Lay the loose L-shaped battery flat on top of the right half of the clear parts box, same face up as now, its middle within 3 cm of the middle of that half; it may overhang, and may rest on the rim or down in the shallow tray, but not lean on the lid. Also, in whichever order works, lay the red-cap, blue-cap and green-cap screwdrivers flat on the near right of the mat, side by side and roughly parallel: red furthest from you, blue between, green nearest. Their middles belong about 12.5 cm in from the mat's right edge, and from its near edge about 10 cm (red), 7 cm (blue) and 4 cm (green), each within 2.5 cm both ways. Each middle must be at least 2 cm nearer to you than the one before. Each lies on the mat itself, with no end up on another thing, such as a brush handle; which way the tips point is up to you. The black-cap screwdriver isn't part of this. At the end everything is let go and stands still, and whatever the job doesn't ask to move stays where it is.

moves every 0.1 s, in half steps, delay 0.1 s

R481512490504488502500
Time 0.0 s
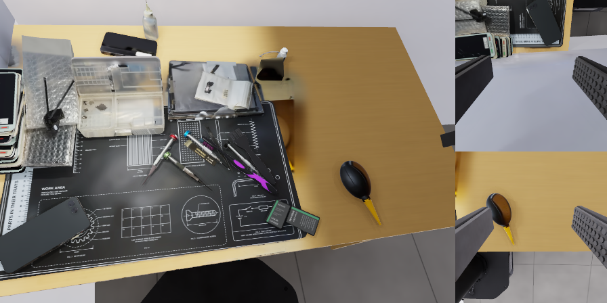C564 R621602305494597524599503514073e650584248 L427570284502600497510497401073e462551269

R456524481507476505500
R428542463509462505495
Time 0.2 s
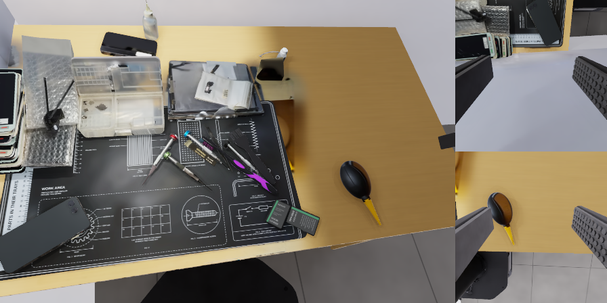C564 R619604304492597525598504519073e650585245 L427570284502600497510497401073e462551269

R405556452513448508495
R396562445513444510491
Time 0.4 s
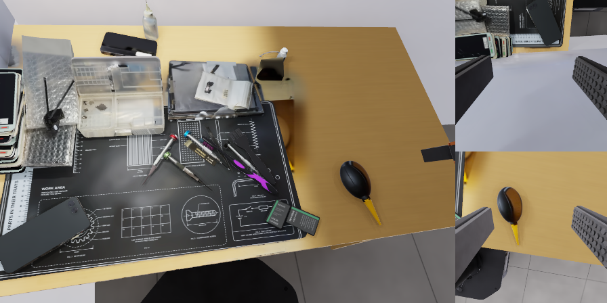C564 R611609300486595527594504535070e651588237 L427570284502600497510497401073e462551269

R394564443513444510495
R394562441515442510493
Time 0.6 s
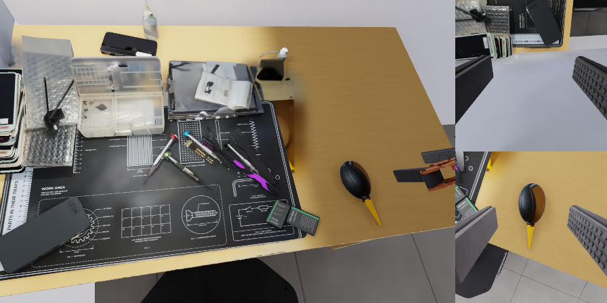C564 R600615295477593528584505554065e652590227 L427570284502600497510497401073e462551269

R394562441515442512500
R398562443513446512493
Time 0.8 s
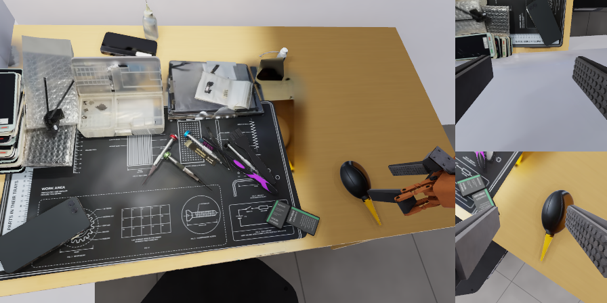C564 R590622290468591527570503572062e655590218 L427570284502600497510497401073e462551269

R402560446511450509500
R420556462509464507500
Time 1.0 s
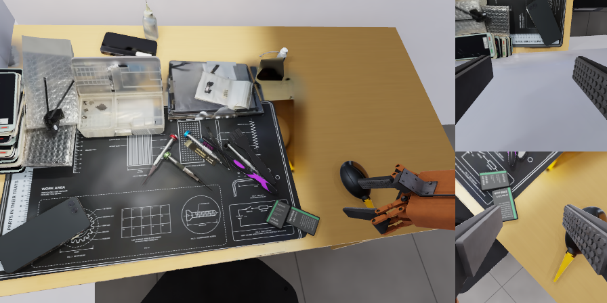C564 R580629285460589524554501584058e656590212 L427570284502600497510497401073e462551269

R436552478505476505500
R457538493503488504500
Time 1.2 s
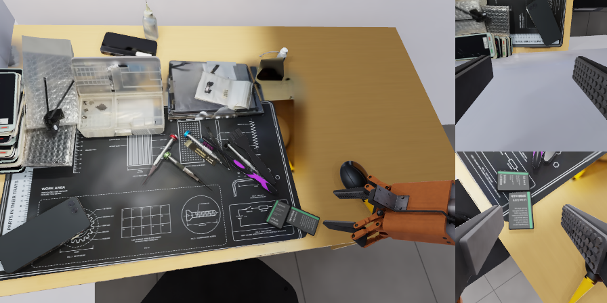C564 R573635281456587521543500590056e657590210 L427570284502600497510497401073e462551269

R474524501
R486508500
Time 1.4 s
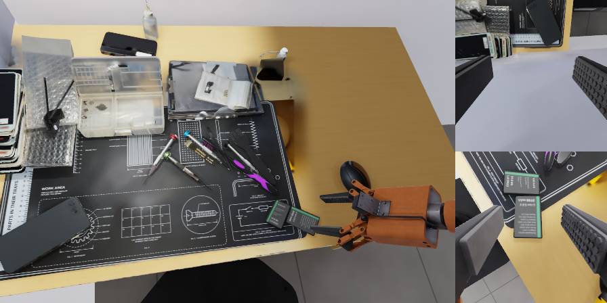C564 R569639281454587520540500592056e656590209 L427570284502600497510497401073e462551269

R490500497
R492496497
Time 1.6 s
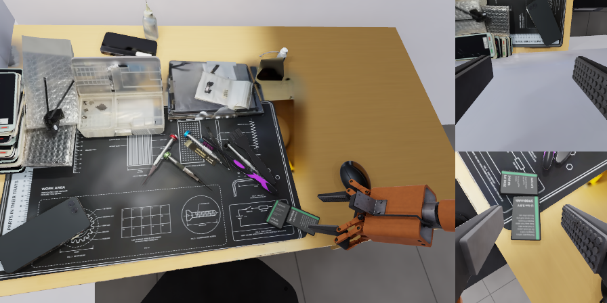C564 R569640281454587520540500591056e655590209 L427570284502600497510497401073e462551269

R492496497
R492496497
R492496497
R494498499
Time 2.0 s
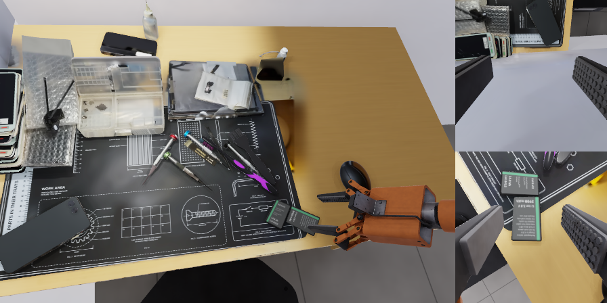C564 R569640281454587520540500591056e655590209 L427570284502600497510497401073e462551269

hold
hold
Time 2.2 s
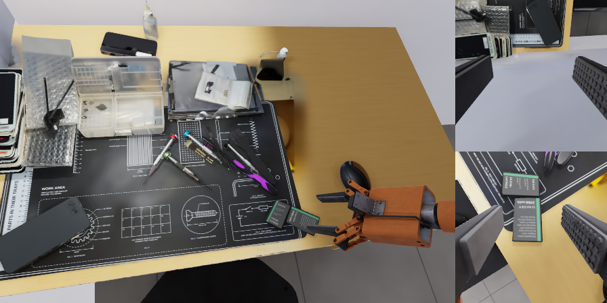C564 R568640281454586520540500591056e655590209 L427570284502600497510497401073e462551269

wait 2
R490514501
R479530504
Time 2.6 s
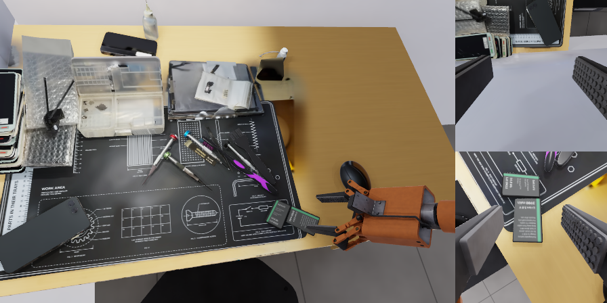C564 R567640281454586520540500592056e655590209 L427570284502600497510497401073e462551269

R475536503
R475534503
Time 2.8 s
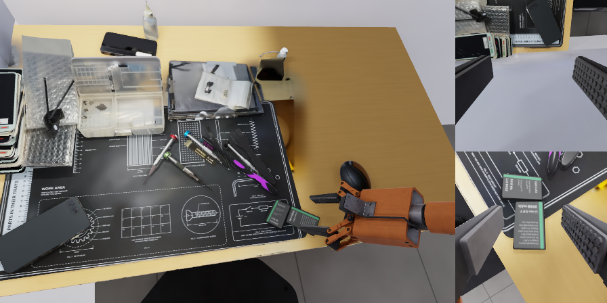C564 R565644282454586520540500592056e653591208 L427570284502600497510497401073e462551269

R479528504
R485522504
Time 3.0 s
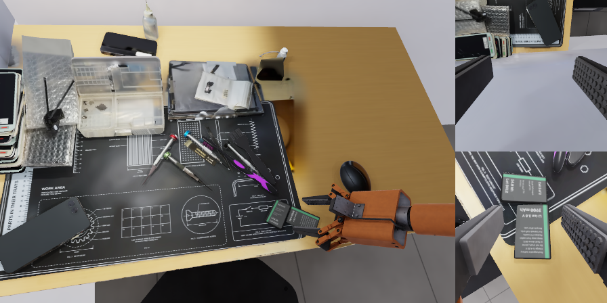C564 R563647282454586520540500592056e651591208 L427570284502600497510497401073e462551269

R490518503
R492514503
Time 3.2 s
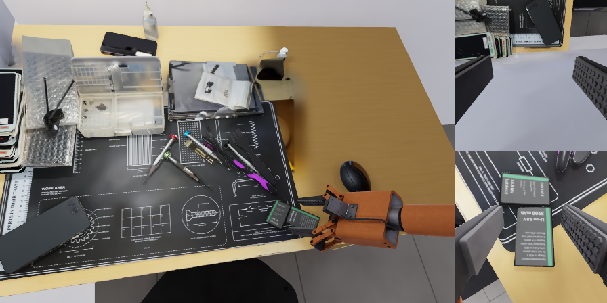C564 R561650282454586520540500592056e650592208 L427570284502600497510497401073e462551269

R496508502500498500494
R500502502500498500494
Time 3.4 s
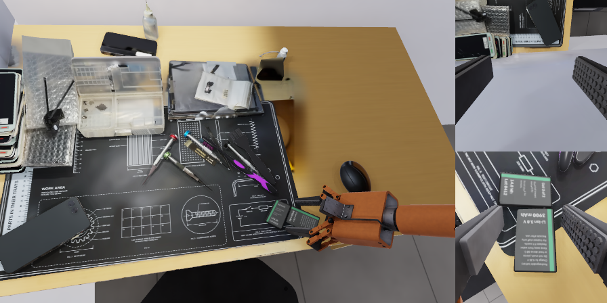C564 R561651282454586520540500592056e649592208 L427570284502600497510497401073e462551269

R500500502500500500489
R500500500500500500489
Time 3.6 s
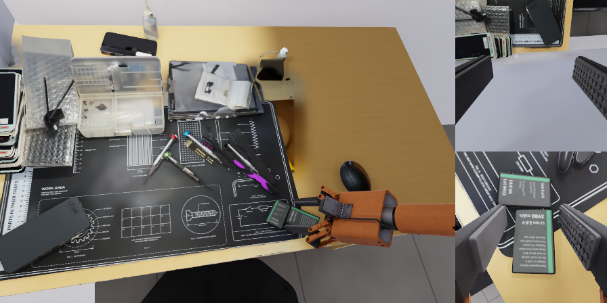C564 R561651282454586520539500592049e649592208 L427570284502600497510497401073e462551269

R500500498500500500489
R500500500500500500489
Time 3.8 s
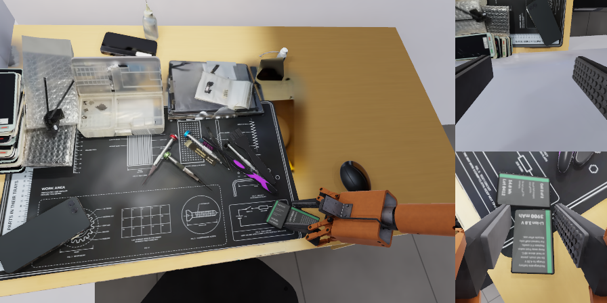C564 R561651282454586520539500592041e649592208 L427570284502600497510497401073e462551269

R500500500500500500489
R500500500500500500494
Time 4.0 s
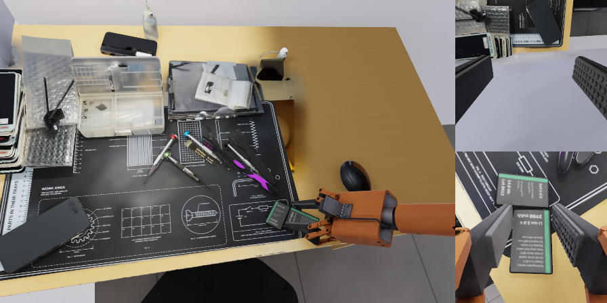C564 R561651282453586520539500592039e649592208 L427570284502600497510497401073e462551269

R500500500500500500494
R498474502500500500494
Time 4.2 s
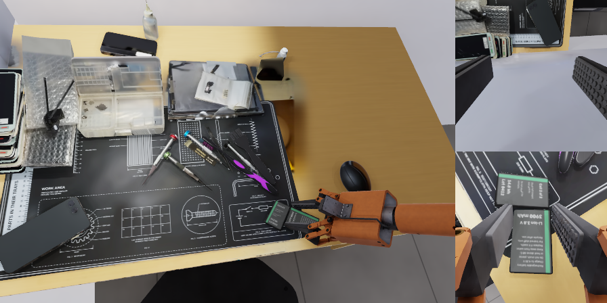C564 R561651282453586520539500592038e649592209 L427570284502600497510497401073e462551269

R496448502500500500504
R496450503
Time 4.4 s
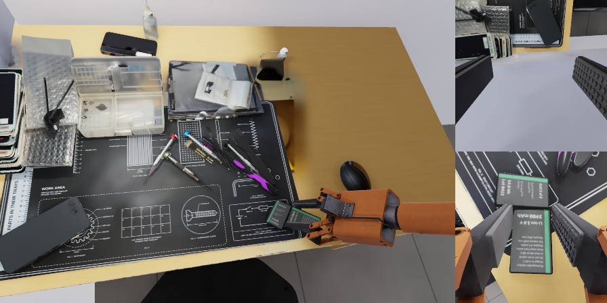C564 R561648282454586520540500592038e649592209 L427570284502600497510497401073e462551269

R496464503
R498482502
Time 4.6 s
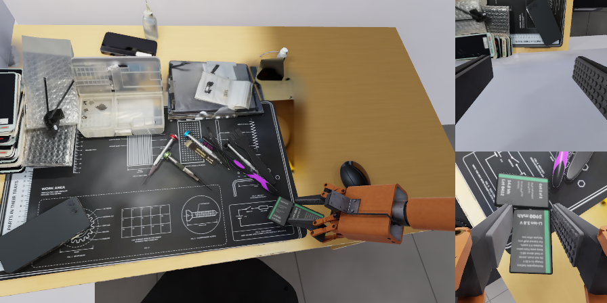C564 R560643283454586520540500592039e648592211 L427570284502600497510497401073e462551269

R500494500
hold
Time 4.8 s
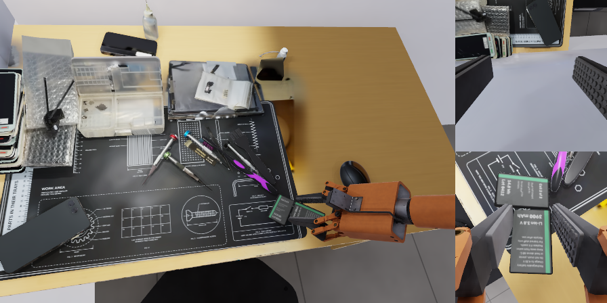C564 R560641283454586520539500592039e648592212 L427570284502600497510497401073e462551269

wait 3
R476498515
R454496531500498500500
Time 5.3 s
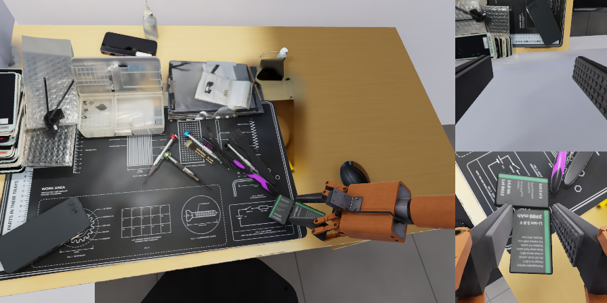C564 R559641283454586520539500592039e647593213 L427570284502600497510497401073e462551269

R421492551500494500500
R402492565500494500500
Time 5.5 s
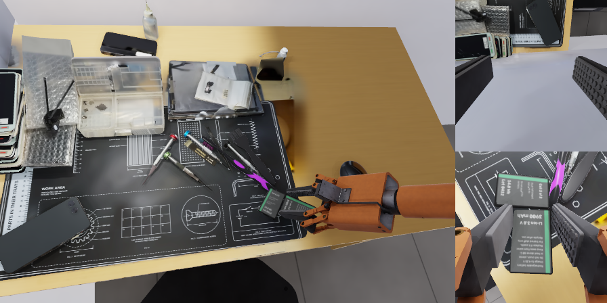C564 R553641287453586519539500592039e641593218 L427570284502600497510497401073e462551269

R391486571502494502500
R389486571502492502500
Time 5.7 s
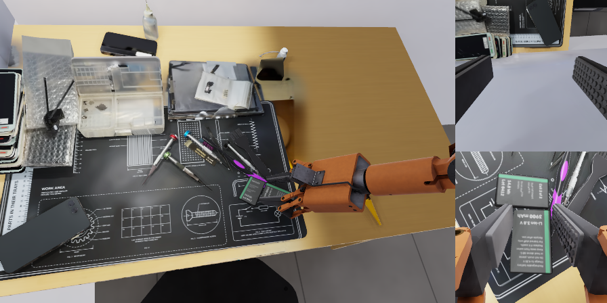C564 R543640294453586518537501593039e632594226 L427570284502600497510497401073e462551269

R389488571500492500500
R388488573500494500500
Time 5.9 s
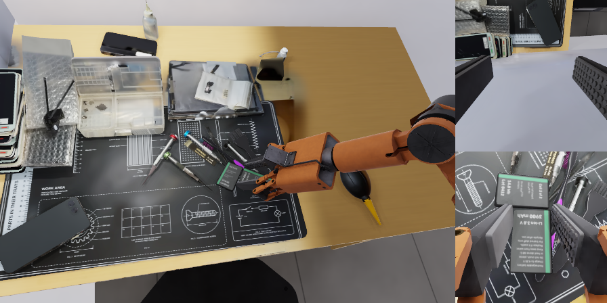C564 R531640301452586516534501594039e622592235 L427570284502600497510497401073e462551269

R388486573502494500500
R389486571502494500500
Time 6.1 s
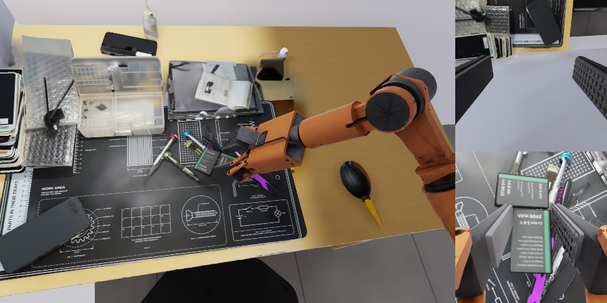C564 R520639309452586515532501595039e612588244 L427570284502600497510497401073e462551269

R389486571502494500500
R389486571500492502500
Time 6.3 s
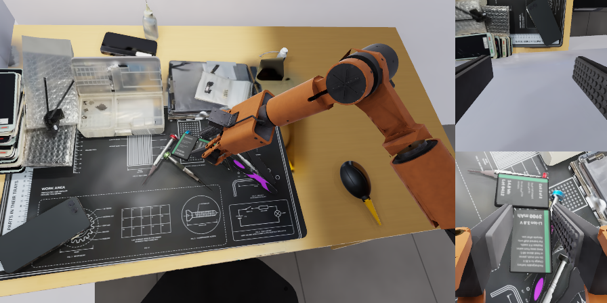C564 R508638316452586515530501595039e603583252 L427570284502600497510497401073e462551269

R391486569500492502500
R391484569502494500500
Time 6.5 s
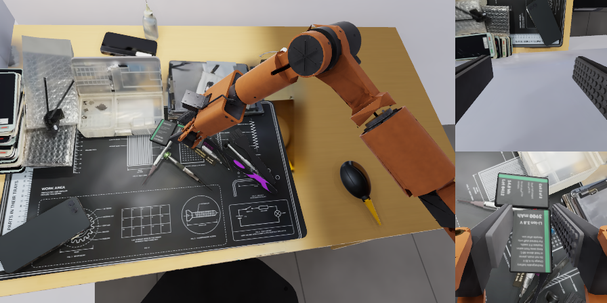C564 R497638324452587513527501596039e593575260 L427570284502600497510497401073e462551269

R406488559
R420492549500496500500
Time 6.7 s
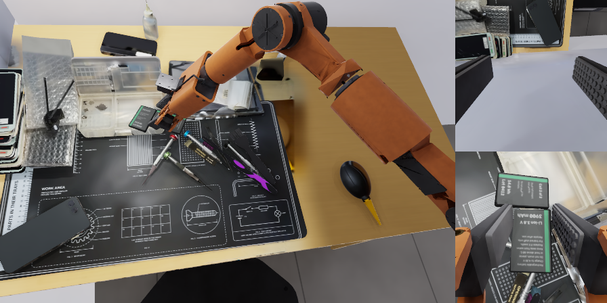C564 R487637331452587513525500597039e583565267 L427570284502600497510497401073e462551269

R454512527
R478522512
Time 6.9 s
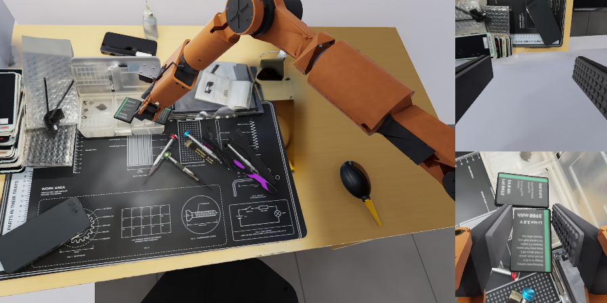C564 R479637335451586512524501597039e575555272 L427570284502600497510497401073e462551269

R496530503
R498522502
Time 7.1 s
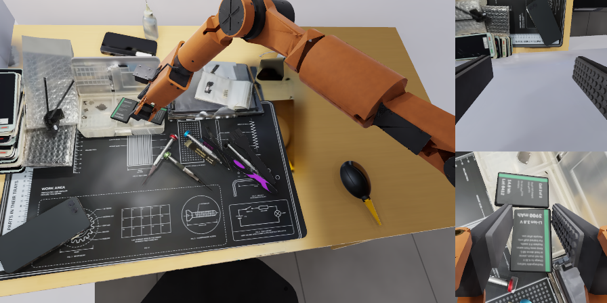C564 R479641335451587511524501597039e572550273 L427570284502600497510497401073e462551269

R498510502502500502514
R500504500500500500512
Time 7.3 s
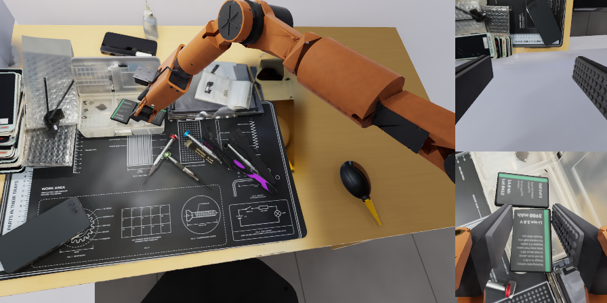C564 R478642336451586512524500597039e572549273 L427570284502600497510497401073e462551269

R500500500500500500510
hold
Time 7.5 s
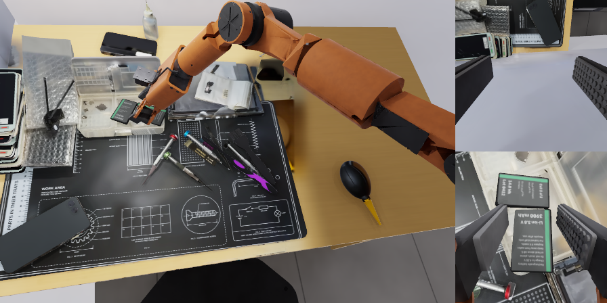C564 R478642336451586512524500597048e572549273 L427570284502600497510497401073e462551269

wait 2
R508474497
R517448492498502498500
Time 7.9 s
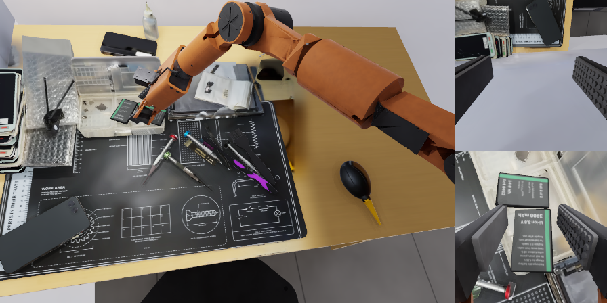C564 R478641336450586512524500597049e573551273 L427570284502600497510497401073e462551269

R550460452492516483494
R575480414485530470494
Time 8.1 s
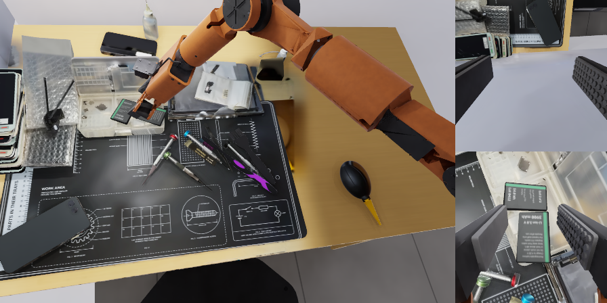C564 R481635334453587512528501596049e576556271 L427570284502600497510497401073e462551269

R583496397482534464489
R581498397482536464489
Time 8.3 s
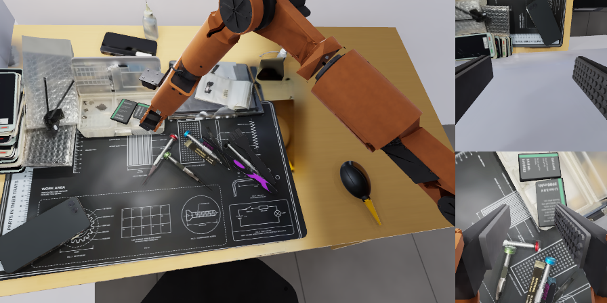C564 R489633324465593512540503591042e578562266 L427570284502600497510497401073e462551269

R563510415485530470489
R548524433489522476489e497508488
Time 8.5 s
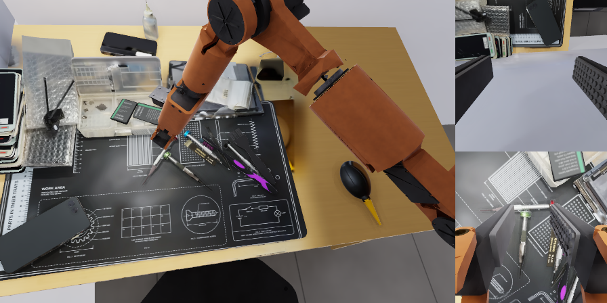C564 R497633314479597509553503585033e578564263 L427570284502600497510497401073e462551269

R522528466495510489493e504504500
R503528494
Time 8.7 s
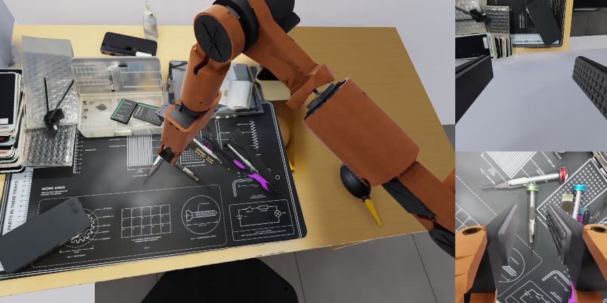C564 R501636308486599507559502581026e577565261 L427570284502600497510497401073e462551269

R498516502
R500504500
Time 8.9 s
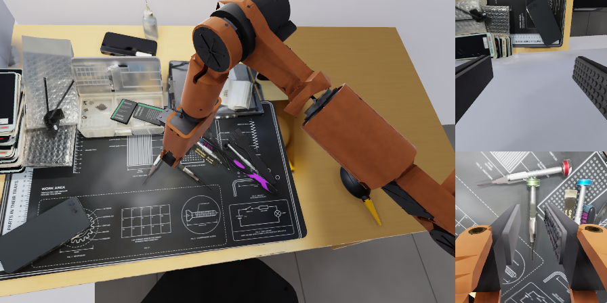C564 R502639308487599507559502581024e578566261 L427570284502600497510497401073e462551269

hold
hold
